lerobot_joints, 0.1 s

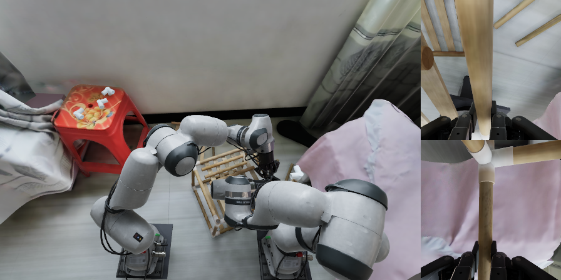R joints 21 -19 44 -163 -29 85 -27, 187 -325 410, 13 -96 -25, 99 13 0, 18. L joints -33 42 -27 -91 -20 120 -67, 281 -283 289, -53 -23 -81, 40 -92 0, 21. Camera -170 26 1345, 54 0 -84, 2 -100 2
{"right_j1.pos": 20.8, "right_j2.pos": -18.5, "right_j3.pos": 44.0, "right_j4.pos": -163.1, "right_j5.pos": -28.9, "right_j6.pos": 84.6, "right_j7.pos": -27.1, "right_grip.pos": 20, "left_j1.pos": -32.5, "left_j2.pos": 41.9, "left_j3.pos": -26.7, "left_j4.pos": -90.6, "left_j5.pos": -20.1, "left_j6.pos": 119.5, "left_j7.pos": -66.9, "left_grip.pos": 24}

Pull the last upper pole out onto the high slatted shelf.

{"right_j1.pos": 22.0, "right_j2.pos": -22.3, "right_j3.pos": 43.5, "right_j4.pos": -162.8, "right_j5.pos": -28.6, "right_j6.pos": 81.6, "right_j7.pos": -30.3, "right_grip.pos": 0, "left_j1.pos": -32.7, "left_j2.pos": 42.2, "left_j3.pos": -26.5, "left_j4.pos": -91.0, "left_j5.pos": -20.0, "left_j6.pos": 120.3, "left_j7.pos": -66.7, "left_grip.pos": 0}
